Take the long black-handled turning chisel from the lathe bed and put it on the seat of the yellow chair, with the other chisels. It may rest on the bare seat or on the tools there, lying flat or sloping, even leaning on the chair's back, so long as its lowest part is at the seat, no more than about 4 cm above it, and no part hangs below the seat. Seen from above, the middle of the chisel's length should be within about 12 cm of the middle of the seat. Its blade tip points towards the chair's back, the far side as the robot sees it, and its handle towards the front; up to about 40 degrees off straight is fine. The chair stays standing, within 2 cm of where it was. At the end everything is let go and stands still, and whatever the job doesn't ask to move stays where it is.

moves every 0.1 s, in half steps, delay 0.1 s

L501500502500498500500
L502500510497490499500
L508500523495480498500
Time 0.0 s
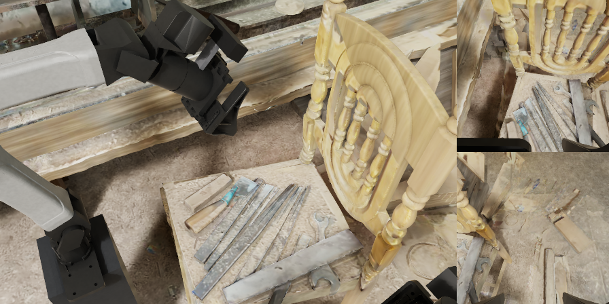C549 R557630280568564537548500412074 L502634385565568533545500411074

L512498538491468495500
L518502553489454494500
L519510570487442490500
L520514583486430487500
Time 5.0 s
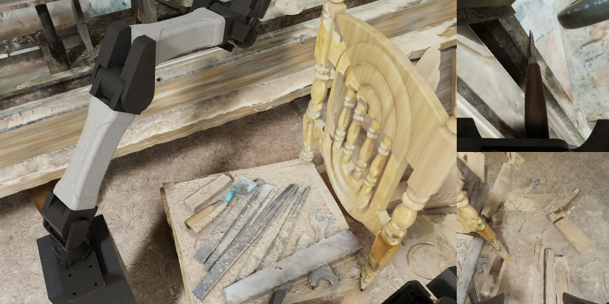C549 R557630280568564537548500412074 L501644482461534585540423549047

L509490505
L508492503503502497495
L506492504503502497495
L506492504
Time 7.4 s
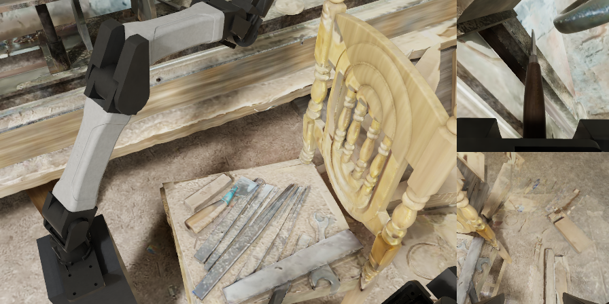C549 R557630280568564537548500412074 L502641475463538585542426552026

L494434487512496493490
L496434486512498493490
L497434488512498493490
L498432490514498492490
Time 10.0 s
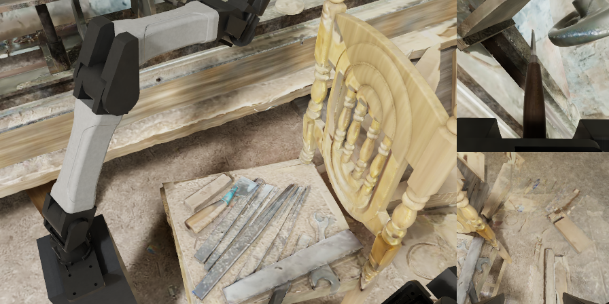C549 R557630280568564537548500412074 L500638470464537586544426550026

L498446435500532500490
L506438432503534497490
L507448430502538499490
L502472434497534503490
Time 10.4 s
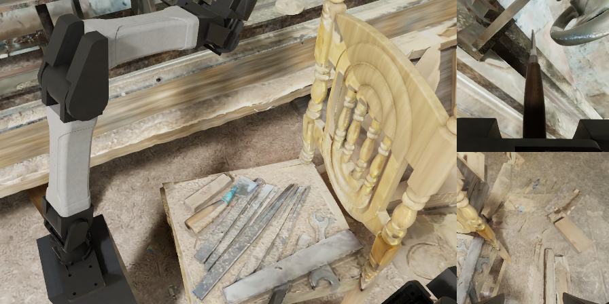C549 R557630280568564537548500412074 L497635459476540588554430546026

L502480428494538507490
L504478422495542509490
L503480431496536506490
L502476423497538508490
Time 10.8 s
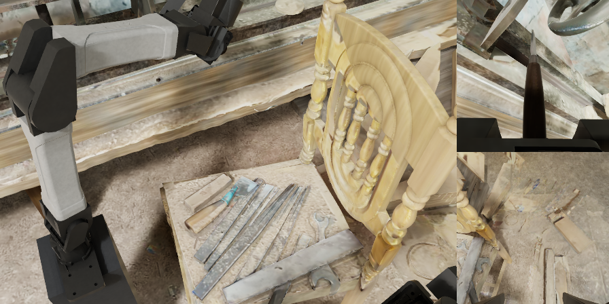C549 R557630280568564537548500412074 L496635449488544589565435540026

L501474421497542508490
L498484429497536508490
L497486423498538510490
L499488416498542512490
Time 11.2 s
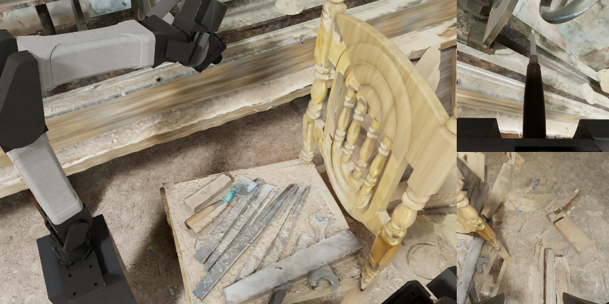C549 R557630280568564537548500412074 L495633438501546589573439530026

L499496426496536511490
L498496420497538512490
L499500416497540514490
L497510421497536514490
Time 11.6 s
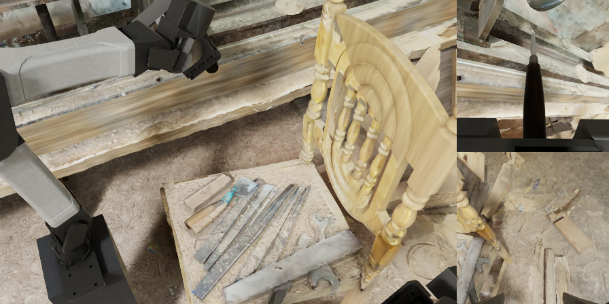C549 R557630280568564537548500412074 L494632428513547587580443518026

L496518415496538515490
L496522415498540516490
L495524422497536514490
L497528416498538516490
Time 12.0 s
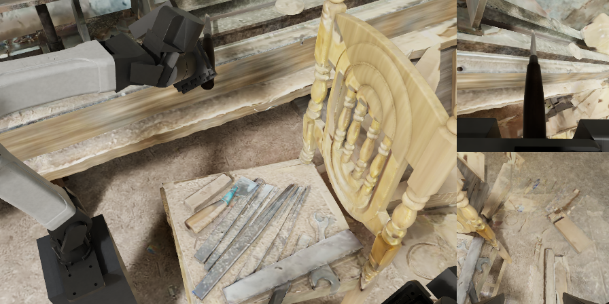C549 R557630280568564537548500412074 L493634416525549583586449504026

L499530416498538516490
L499532418500536515490
L499540416500536515490
L499544416502536514490
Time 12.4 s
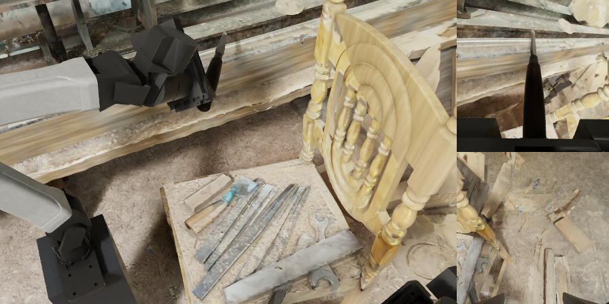C549 R557630280568564537548500412074 L493639405535552578589456489026

L499546418502536514490
L502548419501534513490
L505548421503534512490
L505552421505532511490
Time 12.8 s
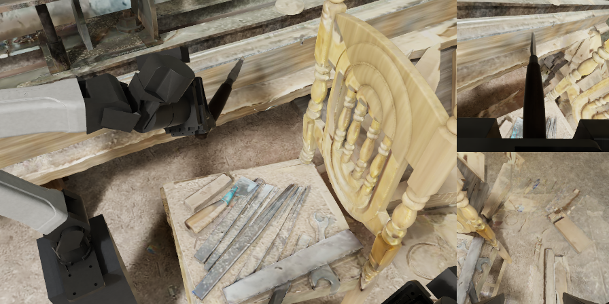C549 R557630280568564537548500412074 L493647390545555570589464472026

L503536446505522507490
L506532454506520504490
L509532455507518501490
L510544443510522502490
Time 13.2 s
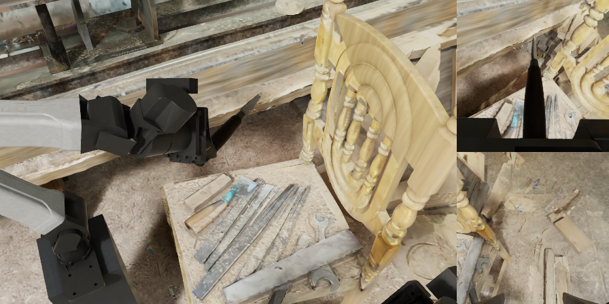C549 R557630280568564537548500412074 L494655381550558564586470460026

L509532455506518499490
L509534461508516499490
L512534462507514497490
L515546448510518498490
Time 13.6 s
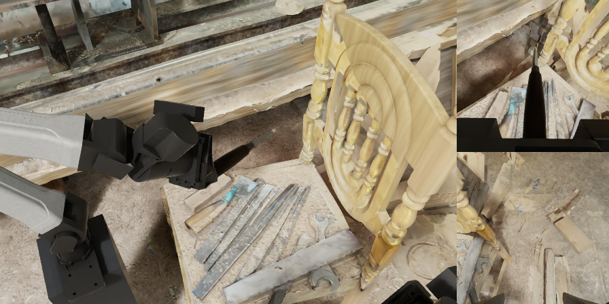C549 R557630280568564537548500412074 L494662373554559559583474450026

L513534460506514499490
L515538463506514499490
L517542462508512499490
L515556450509516501490
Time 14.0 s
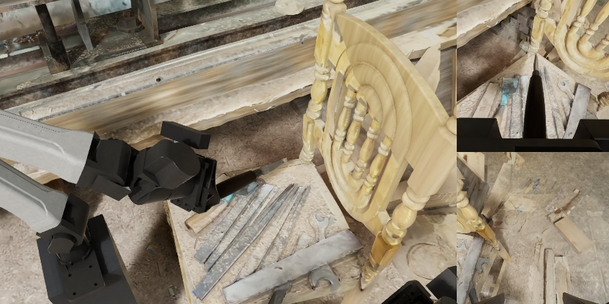C549 R557630280568564537548500412074 L496669365559559555578477441026

L511544460506514499490
L512542462506512498490
L517540462507512495490
L519552448507516497490
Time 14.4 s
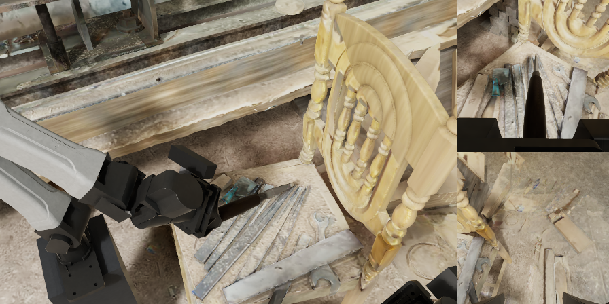C549 R557630280568564537548500412074 L497678358562560551572483433026

L513540460504512498490
L514542468505510496490
L520546470504508494490
L518556466504510494490
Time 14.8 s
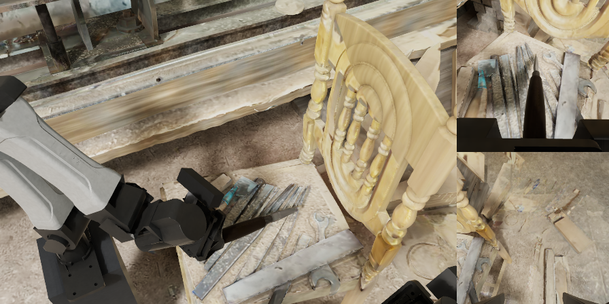C549 R557630280568564537548500412074 L499686350565561546566487426026

L514566468505512496490
L518558475503508492490
L515546480499508494490
L512540486498506496490
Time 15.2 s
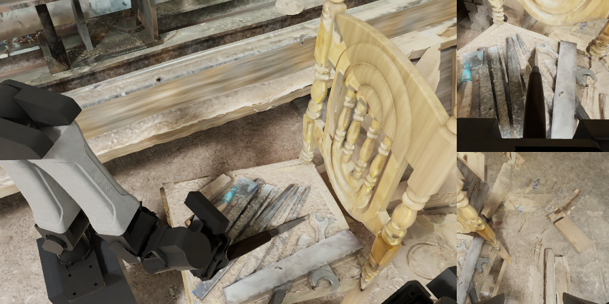C549 R557630280568564537548500412074 L501697346566560545562490422026

L511534491498506494490
L511534491498506494490
L509530490498506494490
L509522490498506494490
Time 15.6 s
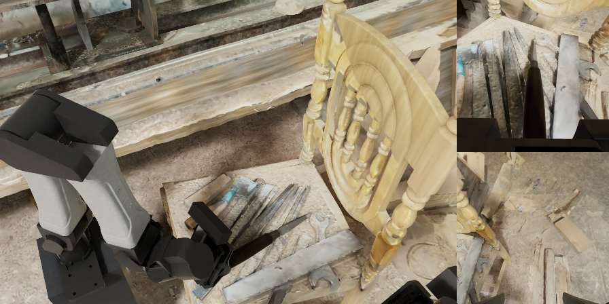C549 R557630280568564537548500412074 L502703346567559545561491422026

L507518491497506497490
L505516491497506497490
L503516492497506497490
L504518494497506499490
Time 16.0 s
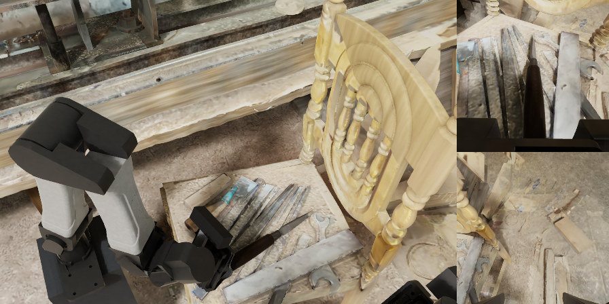C549 R557630280568564537548500412074 L503706346568558546561490422026

L502518495496506500490
L501512493496506500490
L499508492496508502490
L496508491496508502490
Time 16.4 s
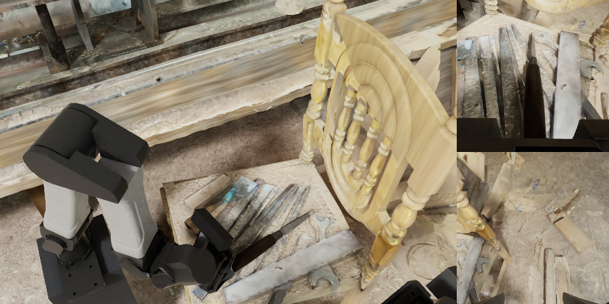C549 R557630280568564537548500412074 L503708346568557545561489422026

L496508491496508502490
L494508492497506503490
L492508492497506503490
L492508492497506503490
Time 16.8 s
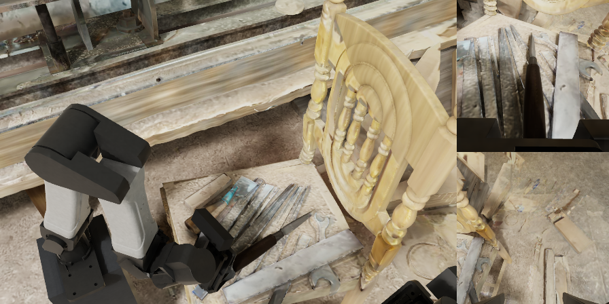C549 R557630280568564537548500412074 L504708346569557545561489421026

L492508492497506503490
L495506493497504503490
L496506495
L497504497
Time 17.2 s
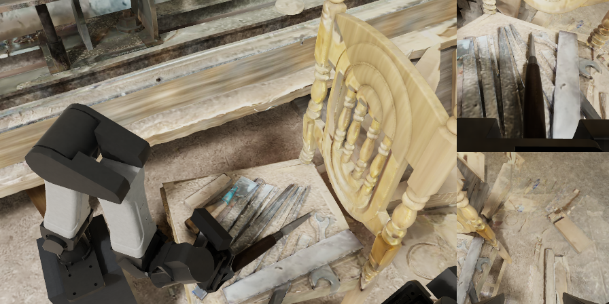C549 R557630280568564537548500412074 L503708346569557544560488421026

L497504497
L497504497
hold
hold
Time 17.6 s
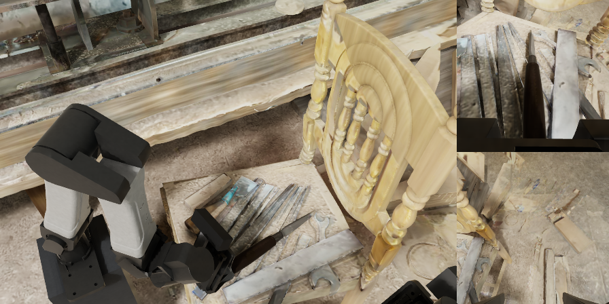C549 R557630280568564537548500412074 L503709345570558541558487420026

L497500503
L498500505
L498500505
L496500506
L498500505
L498500505503498501527
L498500505503498501527
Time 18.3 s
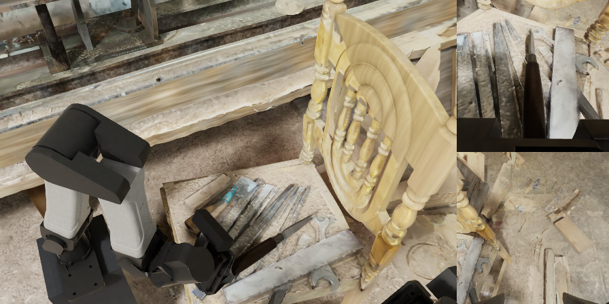C549 R557630280568564537548500412074 L503709344570559541558487420026

L498500505503498501526
L498500505503498501506
hold
hold
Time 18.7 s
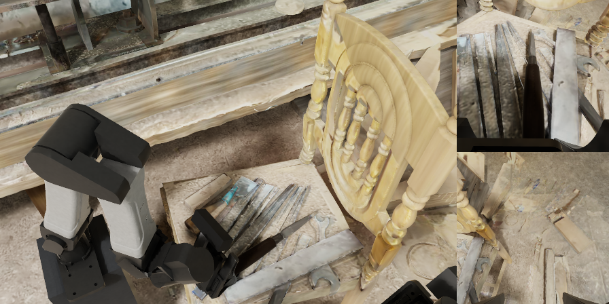C549 R557630280568564537548500412074 L503709345569558542559488420052

hold
hold
L496478495500500500505
L492456492500500500505
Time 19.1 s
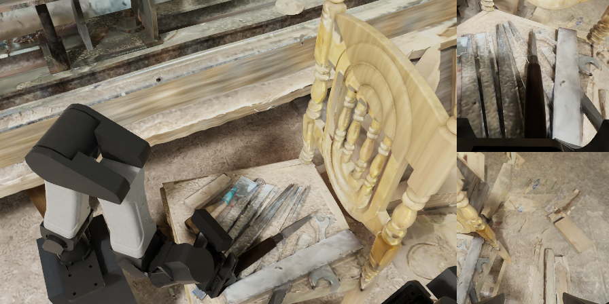C549 R557630280568564537548500412074 L502709345568559543559490420054

L488426488499500498511
L484408487499498498507
L475412491499498503510
L467422494501498508505
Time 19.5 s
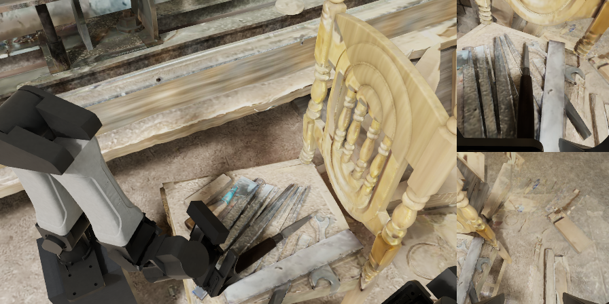C549 R557630280568564537548500412074 L503696342572555541557485419066

L461444501504496514508
L460460504504496515500
L466484508504496515500
L473498509503496512500
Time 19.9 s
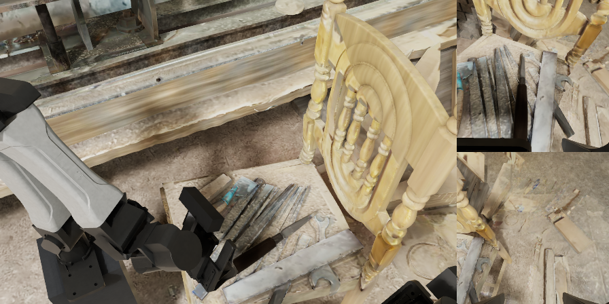C549 R557630280568564537548500412074 L501684340572556541557485419074

L483504507503498507500
L493502503
hold
L502494499
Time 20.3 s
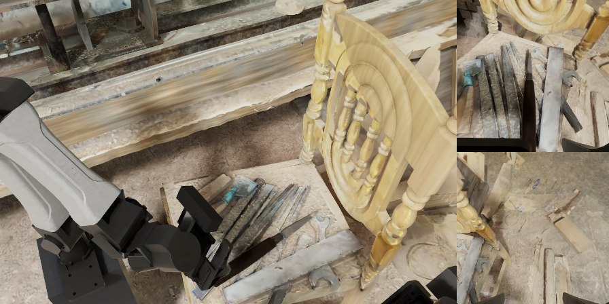C549 R557630280568564537548500412074 L498685342569559543559490419074

L502494499
L502494499
L502496499
hold
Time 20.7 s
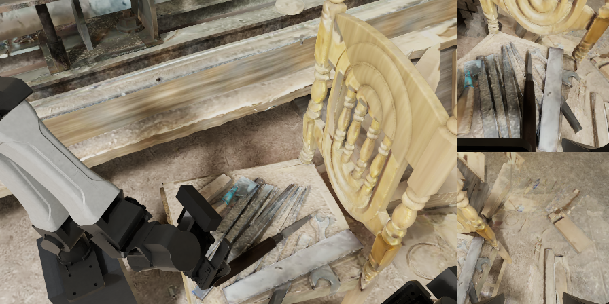C549 R557630280568563537548500412074 L498684342569558543559490420074

hold
hold
hold
hold
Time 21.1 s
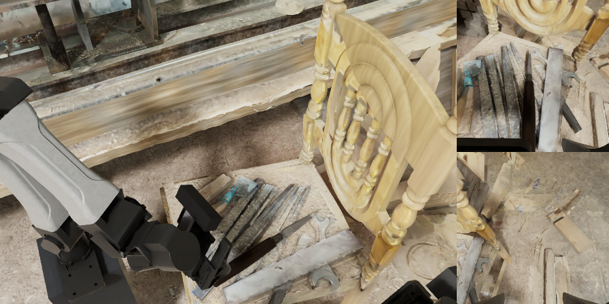C549 R557630280568563537548500412074 L498684342569558543559489420074

hold
hold
hold
hold
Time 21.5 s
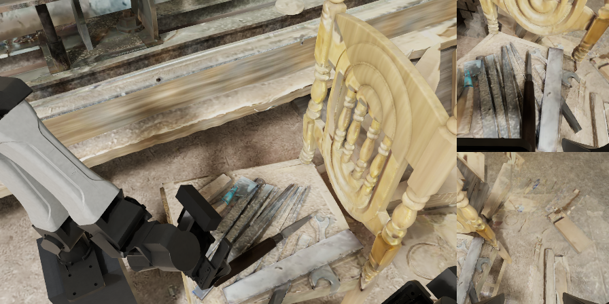C549 R557630280568563537548500412074 L498684342569558543559489420074

hold
hold
hold
hold
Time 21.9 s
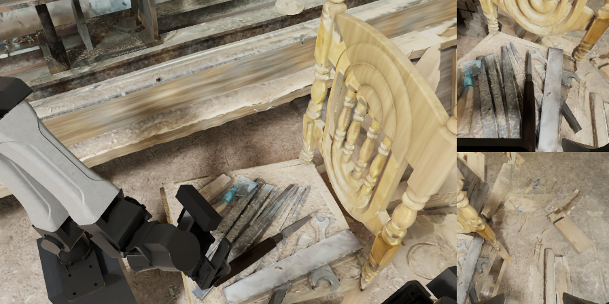C549 R557630280568563537548500412074 L498684342569558543559489420074

done
